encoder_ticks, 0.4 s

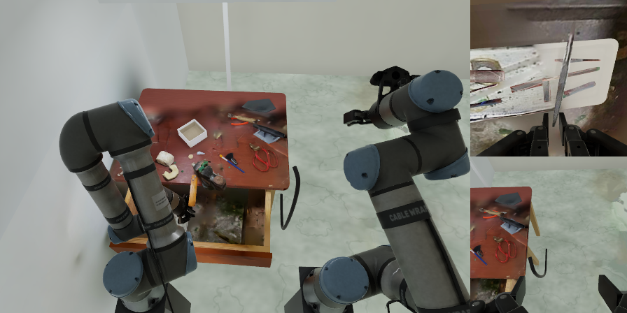R joints -73 -53 -112 -77 82 17, 374 -368 439, 50 0 -87, -2 -100 -2, 88. L joints -66 -135 -153 14 68 -61, 338 204 -149, 10 -36 -93, 99 -6 13, 17. Camera -171 -31 1068, 56 3 -83, 3 -100 -2
1220,1446,779,1174,2978,2238,88,1296,515,311,2206,2827,1354,17

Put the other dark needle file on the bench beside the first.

1220,1446,779,1174,2978,2238,88,1296,514,312,2208,2827,1354,0
